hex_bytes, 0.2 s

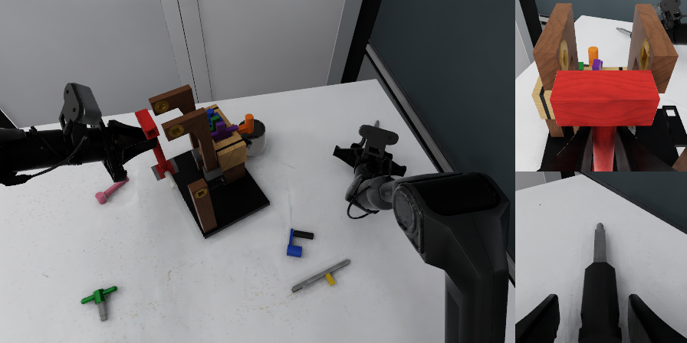R 284 611 506, 34 42 84, 93 1 -38, 43. L -200 429 379, 79 38 48, 52 0 -86, 16. Camera 646, 0 81 58, 100 0 0

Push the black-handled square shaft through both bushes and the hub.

80480385280080080094F7EA805804800800800FFF
